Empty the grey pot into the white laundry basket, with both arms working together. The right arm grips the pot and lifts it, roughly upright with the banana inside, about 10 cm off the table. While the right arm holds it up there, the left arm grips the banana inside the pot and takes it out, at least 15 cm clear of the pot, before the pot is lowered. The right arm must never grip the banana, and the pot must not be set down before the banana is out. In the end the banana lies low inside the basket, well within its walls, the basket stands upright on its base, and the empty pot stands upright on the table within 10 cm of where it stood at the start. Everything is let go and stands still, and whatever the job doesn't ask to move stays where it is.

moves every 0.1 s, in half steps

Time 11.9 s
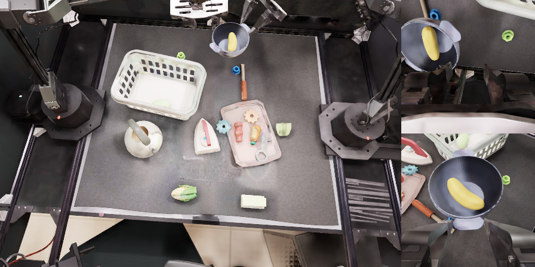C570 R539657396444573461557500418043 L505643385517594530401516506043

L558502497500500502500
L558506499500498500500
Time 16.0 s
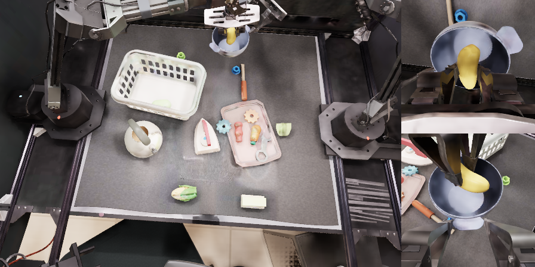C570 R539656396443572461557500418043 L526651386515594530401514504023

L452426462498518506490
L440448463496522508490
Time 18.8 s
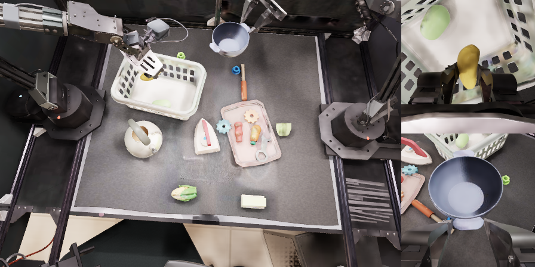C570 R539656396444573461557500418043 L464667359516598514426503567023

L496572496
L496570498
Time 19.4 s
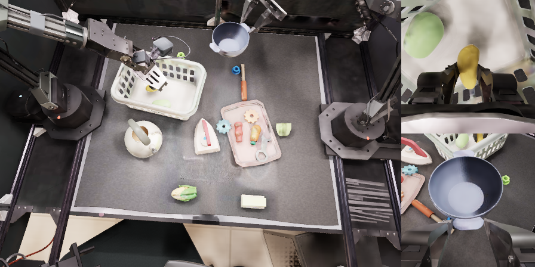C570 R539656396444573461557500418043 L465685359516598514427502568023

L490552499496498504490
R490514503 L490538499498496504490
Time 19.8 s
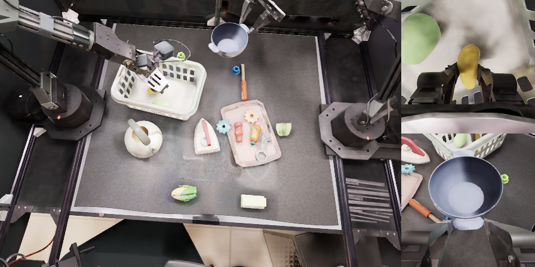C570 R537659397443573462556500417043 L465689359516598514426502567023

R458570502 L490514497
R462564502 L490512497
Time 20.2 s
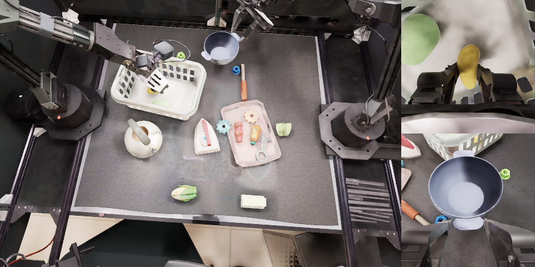C570 R532670397444573461556499417043 L465689359516598514426502567023

R468552504 L490510497
R476546501 L492510496
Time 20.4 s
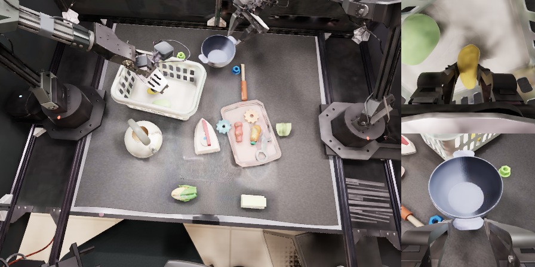C570 R530674398444573461556499417043 L465689359516598514426503567023

R482538503 L492510496
R488532501 L492510496
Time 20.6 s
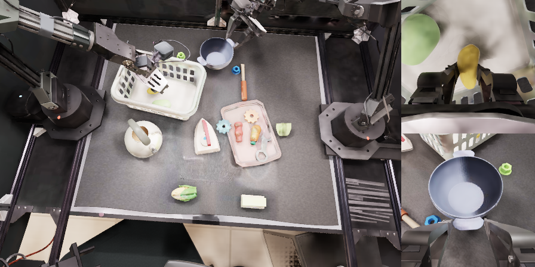C570 R529677398444573461556500417043 L465689359516598514426503567023

R490526503 L492510496
R490518501 L492510496
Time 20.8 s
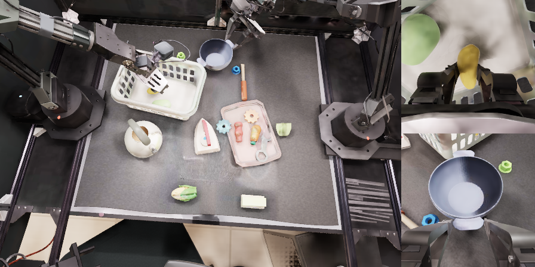C570 R529679398443573461556500417043 L465689359516598514426503567023

R492520498 L492510496
R494520496 L492510496
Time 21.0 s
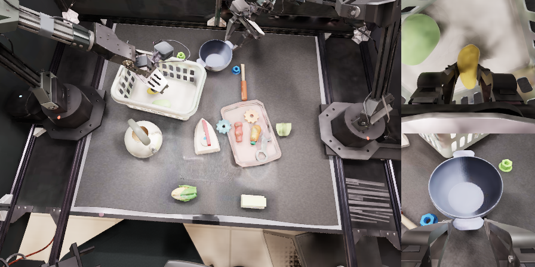C570 R528680398443573461556500417043 L465689359516598514426503567023

R494520498 L492510496
R496520496 L492510496
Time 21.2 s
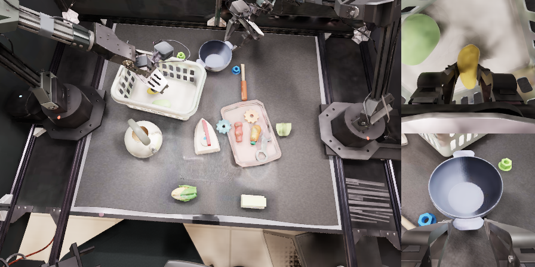C570 R528681399443573462556500417043 L465689359516598514426503567023

R498518496 L492510496
R498512494 L492510496
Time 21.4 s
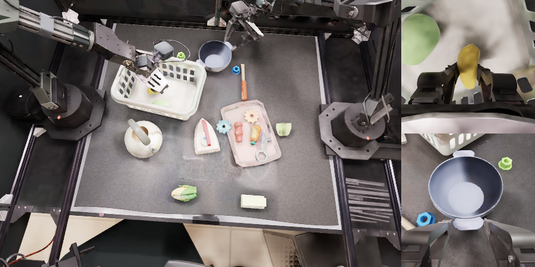C570 R528682399443573462556501417043 L465689359516598514426503567023

R498510494 L492510496
R498510494 L492510496
R498510494 L492510496
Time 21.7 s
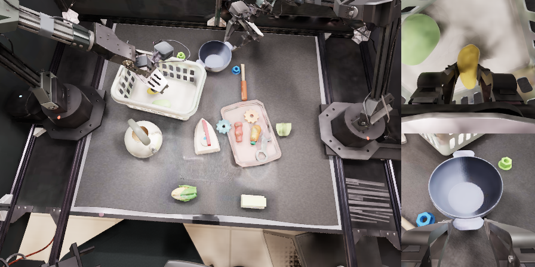C570 R528682399443573462556501417043 L465689359516598514426503567023

R498508494 L492510496
R498508494 L492510496
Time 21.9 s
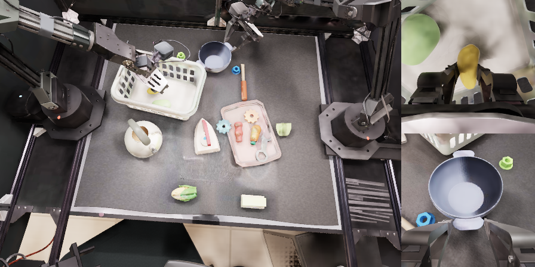C570 R528683398443573461556500417043 L465689359516598514426503567023

R498504496 L492510496
L492510496
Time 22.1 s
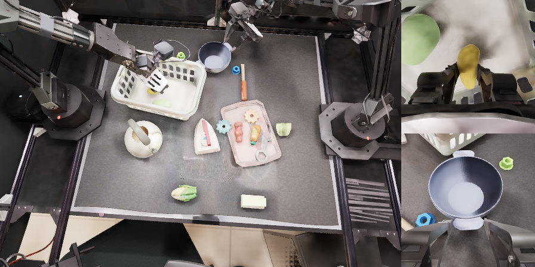C570 R528683398443572461556500417043 L465689359516598514426503567023

L492510496
R502504498 L492510496
R502504498 L492510496
R500502498500498498516 L492510496498500504521
R500502498500498498516 L492510496498500504521
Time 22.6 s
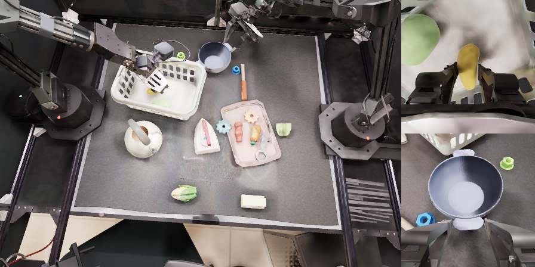C570 R528683398443573461557500418044 L465689359516598514426503567026

R500502498500498500513 L492508496498500504516
R498496504 L494504496
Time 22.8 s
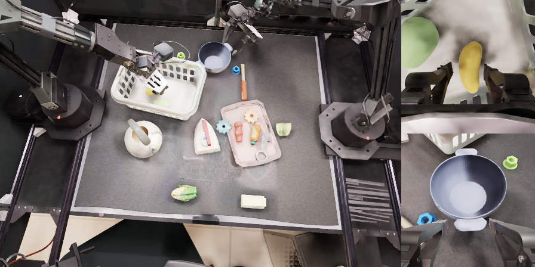C570 R528684397444573460558499418057 L464690359515598514426502567042

R500494506 L496502498
R500496506
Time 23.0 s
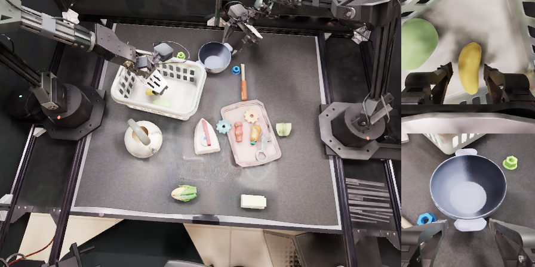C570 R528684397444573460558499418057 L464690359514598513425502567042

R500494504
R502486508 L500486500
R506478510 L500472500
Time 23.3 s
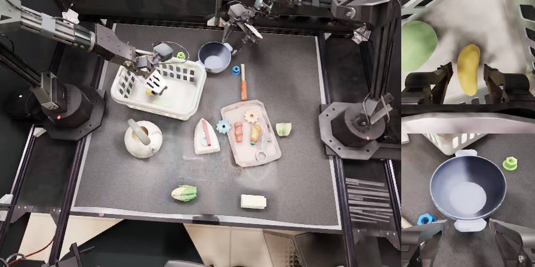C570 R527683397444572460558499418057 L463690358513598513425501567042

R515460513 L506438502502502496500
R521444519 L512412503504502494500
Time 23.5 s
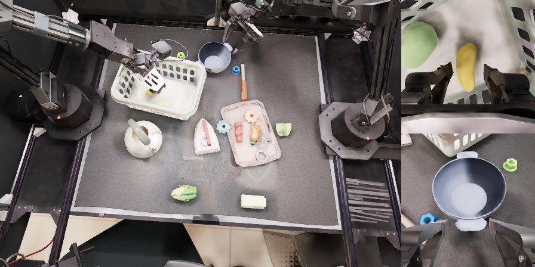C570 R528681397445572459558498419057 L462685358512598513425500567042

R521422521 L516390503502502494500
R517410517 L516380501
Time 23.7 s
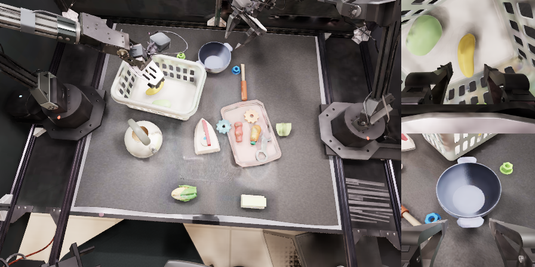C570 R530675399444572459558498419057 L462677359513598513426500567042

R511414513 L514384501
R506422508 L514390501
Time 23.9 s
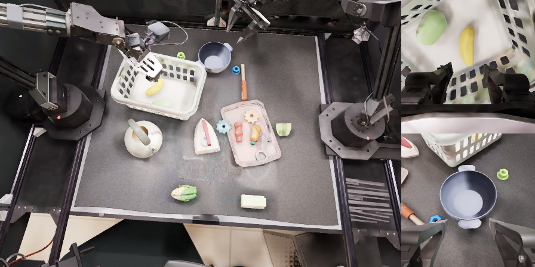C570 R530669399444572459558498419057 L462667359513598513426501567042

R506440506 L514414501
R504454506 L512434499500500496500
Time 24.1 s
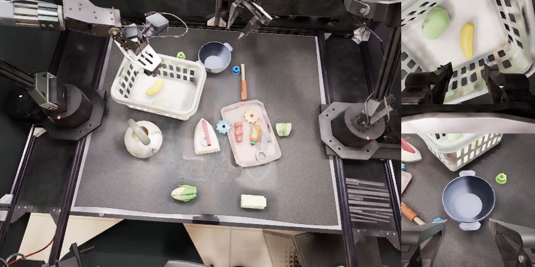C570 R530665399444572459558499419057 L462661359513598513425501567042

R502468506 L510460499
R504478508 L510474499
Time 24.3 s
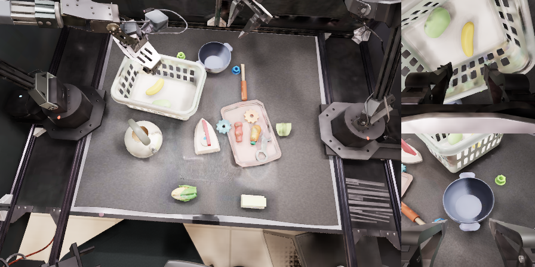C570 R530663399444572459558499419057 L462659359512598512425501566042

R504484506 L512482501
R504486506 L512484501
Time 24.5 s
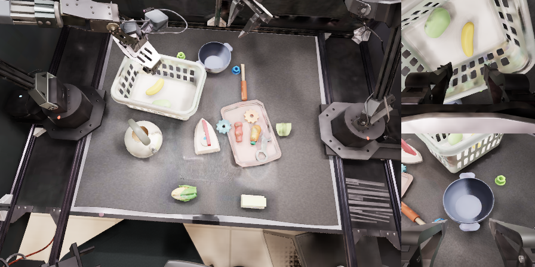C570 R530663399444572459558499419057 L462659359512598512425501566042

R504486506 L512486501
R504486506 L512486501
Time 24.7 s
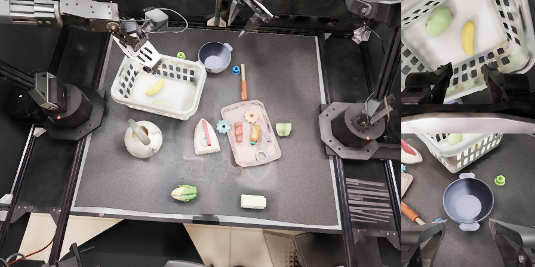C570 R531663400444572459558499419057 L463658359513598513425501566042

R502490506 L510488501
R502494504 L506494502
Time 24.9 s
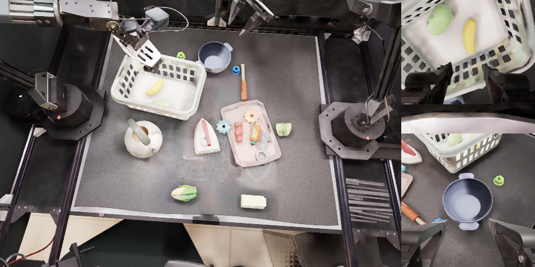C570 R531662400444572460558499418057 L464658359514598513425502567042

R500496502 L502496500
hold
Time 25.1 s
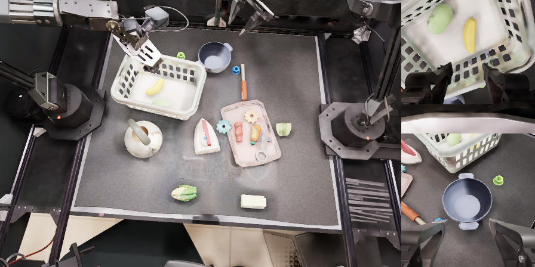C570 R531661400444573460558500418057 L464657359514598513426502567042

hold
hold
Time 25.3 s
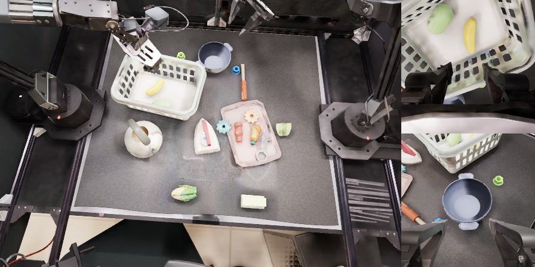C570 R531661400444573460558500418057 L464657359514598513426502567042

hold
hold
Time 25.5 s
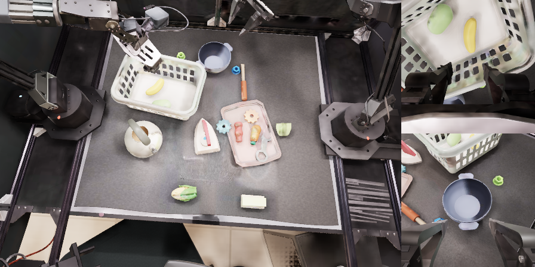C570 R531661400444573460558500418057 L464657359514598513426502567042

hold
hold
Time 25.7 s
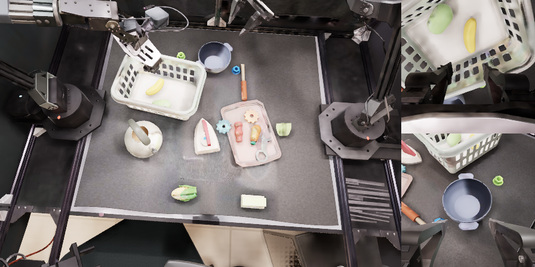C570 R531661400444573460558500418057 L464657359514598513426502567042

hold
hold
